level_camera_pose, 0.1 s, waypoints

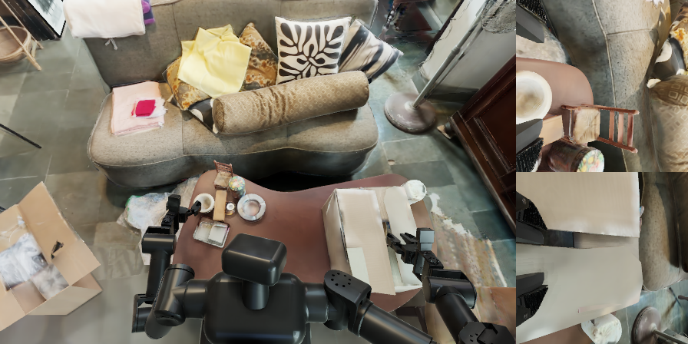R 571 1141 285, 2 73 69, 100 -3 1, 34. L -343 1276 503, 13 59 79, 98 3 -19, 82. Camera 1491, 0 89 45, 100 0 0
R643785321502573569600497501034 L414819376513559579598503481082

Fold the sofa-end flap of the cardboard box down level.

R638789323503574568600496500035
